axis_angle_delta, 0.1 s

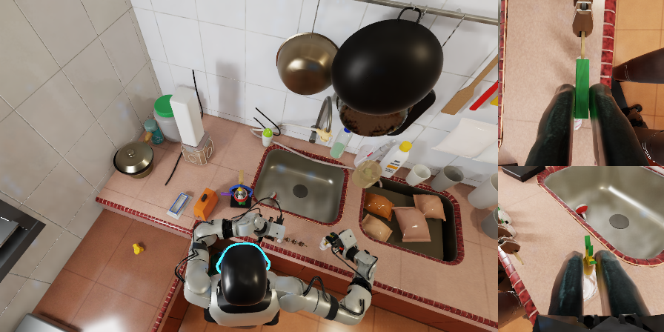R 215 -346 107, 74 45 -51, 52 -85 0, 9. L 233 -118 81, 0 -50 -87, -94 31 -17, 10. Camera -105 -2 1131, 54 -2 -84, -1 -100 2

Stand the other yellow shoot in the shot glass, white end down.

right position: -0.1 0.1 -0.9; rotation: -0.43 0.46 0.77 0.5; gripper: 0.5
left position: 0.0 0.0 0.0; gripper: 0.0
